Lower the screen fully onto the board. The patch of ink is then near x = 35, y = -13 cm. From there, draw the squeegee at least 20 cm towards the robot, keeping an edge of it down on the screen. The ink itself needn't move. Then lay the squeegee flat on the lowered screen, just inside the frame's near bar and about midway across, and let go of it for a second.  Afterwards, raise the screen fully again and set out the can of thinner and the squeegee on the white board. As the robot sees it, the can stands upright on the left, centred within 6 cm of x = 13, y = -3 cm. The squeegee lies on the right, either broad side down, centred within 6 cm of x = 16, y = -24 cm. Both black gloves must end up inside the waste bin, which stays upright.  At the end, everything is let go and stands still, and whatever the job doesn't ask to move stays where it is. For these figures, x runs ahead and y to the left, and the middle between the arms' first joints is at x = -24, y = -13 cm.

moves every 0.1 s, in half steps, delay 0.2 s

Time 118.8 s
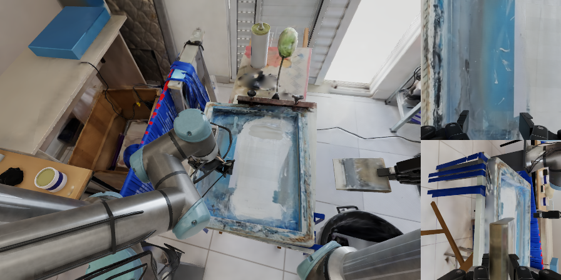C557 R597658309414550515451413509026 L478671324506600508598496478063

L407512575524494502500
L442506543514496502500
L469504523508498500500
L485502511
L493500504
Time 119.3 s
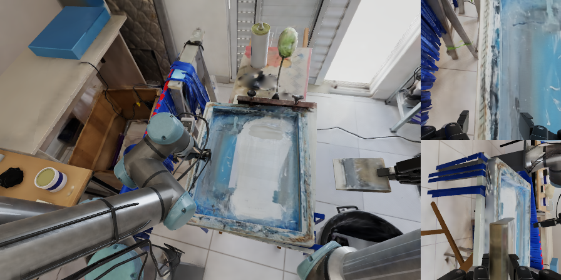C557 R597658309414550515451413509026 L461674339505597524598500481063

L497500503
hold
hold
hold
hold
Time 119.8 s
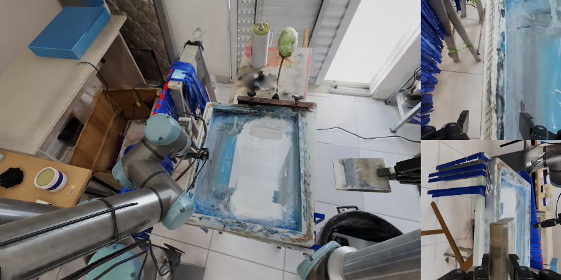C557 R597658309414550515451413509026 L460674340505597526598500482063

hold
R500512502 L502508500500500502491
R499524506 L501516504500500500491
R496534507 L502524507500500500491
R496532507 L503522505
R494536509 L500526506
R494538509 L500528506
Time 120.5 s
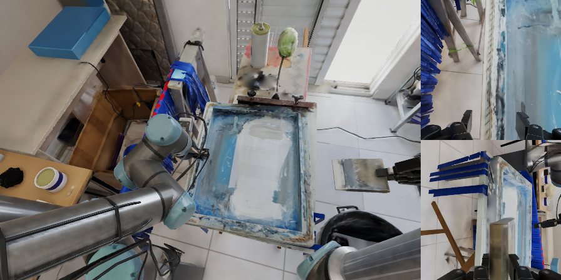C557 R597660309414550515451413508026 L460675341505597526598500482055

R494542509 L500532506
R494534507 L501526504
R494536509 L501528504
R494538509 L500530506
R493542511 L502532507
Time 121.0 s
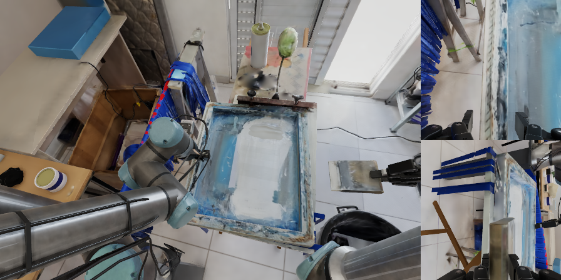C557 R597665310414550515451413508026 L460679342505597526598500482054

R494534509 L500526506
R497526505 L501520504500500500460
R497516503 L500512502500500500460
R498508501 L500506500500500500460
R498504501
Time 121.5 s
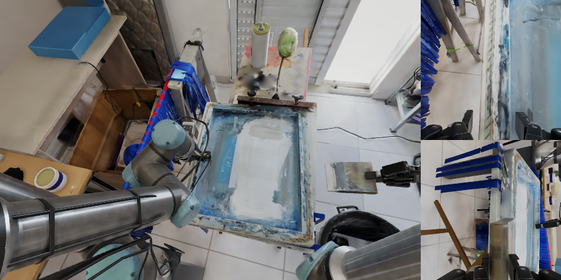C557 R596671312414550515451413508026 L460683343505597526598500482054

L500502500500500500460
L500502500500500502464
L500502500500500502464
L500500500500500502464
L498502500
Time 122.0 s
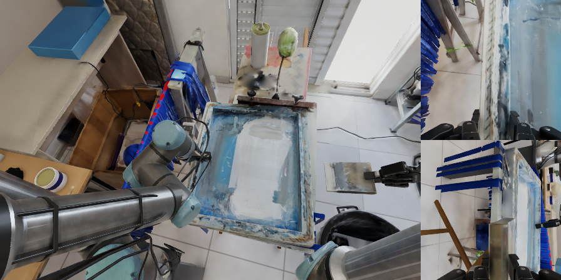C557 R596671312414550515451413508026 L460684343505596526598500482036

hold
hold
hold
R498500500 L500488500496500501490
L500476502491500502490
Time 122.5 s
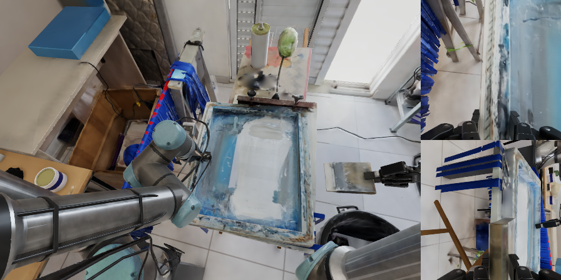C557 R596671312414550515451413509026 L460684343505597526598500482036

R496500501 L500466502487500503490
R494500500 L500456502484500504490
R493502502 L501452502484500504490
R494500500 L501458502487500503490
R494500500 L501456504487500503490
R494500500 L500456506485500502490
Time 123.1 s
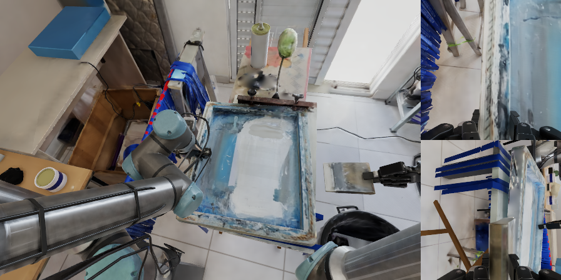C557 R595672312414549515451413509026 L461679343503598519598501482037

R493500502 L502452507484500504490
R493502502 L502450509484500504490
R493502502 L502448509484500504490
R493500502 L502454509487500503490
R493500502 L502454509487500503490
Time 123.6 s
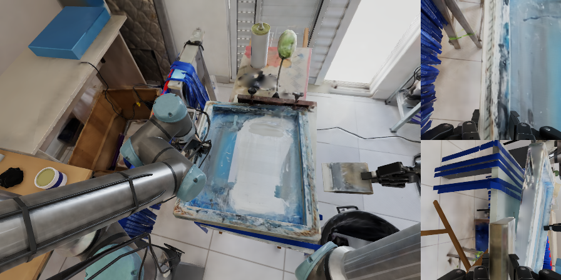C557 R594672312414549515451413509026 L461673344501599512598501482037

R493500502 L501454511487500503490
R493500502 L503452513484500504490
R493500502 L503450513484500504490
R493500502 L502450515483500504490
R494500500 L503458513487500503490
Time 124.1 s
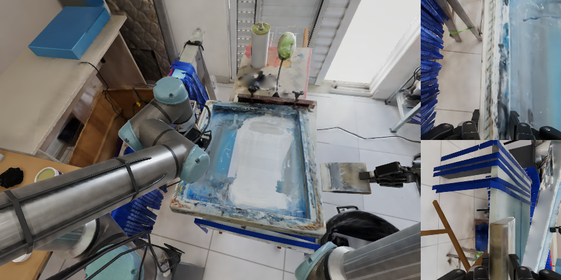C557 R593672312414549515451413509026 L461667345499600504598502482037

R487502503 L503458513487500503490
R479502503 L502456515487500503490
R472502505 L504454517484500504490
R466502506 L504452517484500504490
R467502506 L504454517484500504490
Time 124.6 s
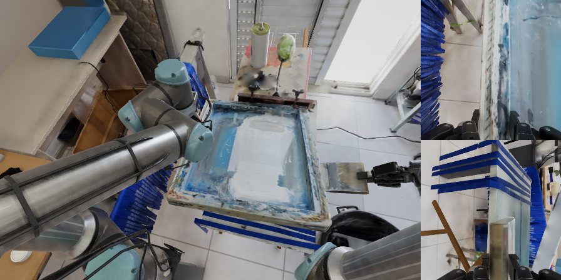C557 R591673313414549515451413509026 L462661347497600496598502481036

R466502506 L503454519484500504490
R465502508 L505454520484500504490
R463502507 L505454522484500504490
R461502507 L504454524484500504490
R465502508 L505456522486500505490
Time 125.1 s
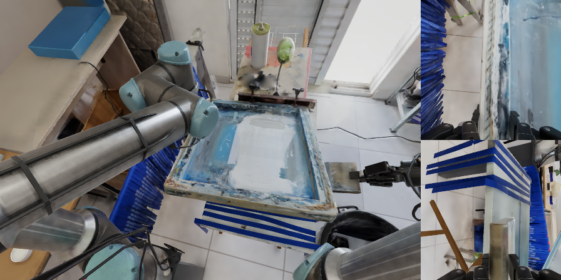C557 R586673313414549515451413509026 L462654349495599487598503481036

R463502507 L504466517489500503530
R461504509 L503478513493500502530
R457504508 L502486509498500501530
R454504509 L500492506500500500530
R452506509 L501494502500500500524
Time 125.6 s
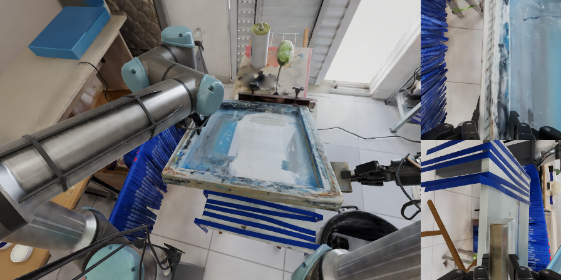C557 R580674314414549515451413509026 L463649352493598480598503481039

R452506509 L500496502500500500507
R452506509
R457504508
R457504508 L501492502500500500522
R457504508 L501486502500500500522
